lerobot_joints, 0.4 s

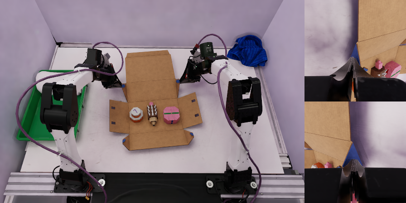R joints 10 125 99 -32 -30 21, 478 -124 69, 36 58 -73, 8 -80 -59, 0. L joints -7 115 82 -24 26 -27, 451 171 68, 46 -49 -75, 8 -81 58, 0. Camera -178 9 943, 52 1 -85, 1 -100 0
{"right_j1.pos": 10.4, "right_j2.pos": 125.4, "right_j3.pos": 98.5, "right_j4.pos": -32.1, "right_j5.pos": -30.3, "right_j6.pos": 21.0, "right_grip.pos": 0, "left_j1.pos": -6.8, "left_j2.pos": 114.7, "left_j3.pos": 81.7, "left_j4.pos": -23.8, "left_j5.pos": 26.2, "left_j6.pos": -27.3, "left_grip.pos": 0}

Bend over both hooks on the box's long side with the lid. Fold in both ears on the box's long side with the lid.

{"right_j1.pos": 10.5, "right_j2.pos": 125.3, "right_j3.pos": 98.2, "right_j4.pos": -32.0, "right_j5.pos": -28.5, "right_j6.pos": 21.1, "right_grip.pos": 0, "left_j1.pos": -6.4, "left_j2.pos": 115.0, "left_j3.pos": 81.7, "left_j4.pos": -24.0, "left_j5.pos": 24.8, "left_j6.pos": -26.5, "left_grip.pos": 0}
